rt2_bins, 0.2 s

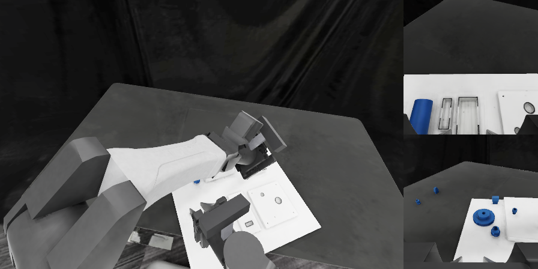R 249 41 74, 71 63 -31, 64 -77 -9, 30. L 414 -99 62, 38 -67 -64, -88 -48 -2, 48. Camera 128 34 548, 61 6 -79, 17 -98 5

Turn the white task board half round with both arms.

0 128 128 128 128 128 128 151 128 128 128 128 128 128 89
